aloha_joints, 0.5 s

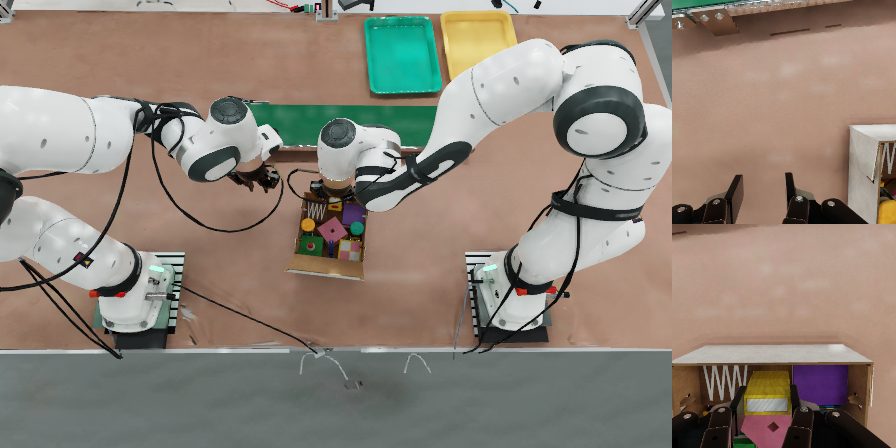R joints 18 22 49 -129 -29 141 96, 194 -29 110, 1 0 -100, -13 -99 0, 39. L joints -31 -8 -26 -153 -8 146 -43, 223 184 136, -1 0 -100, -13 -99 0, 39. Camera -224 -12 1124, 33 -2 -95, -1 -100 1
[-0.540, -0.138, -0.461, -2.677, -0.134, 2.549, -0.757, 0.44, 0.321, 0.391, 0.858, -2.259, -0.498, 2.462, 1.676, 0.44]

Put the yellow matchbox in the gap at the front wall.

[-0.540, -0.138, -0.461, -2.677, -0.134, 2.551, -0.757, 0.44, 0.366, 0.458, 0.795, -2.259, -0.570, 2.510, 1.723, 0.44]
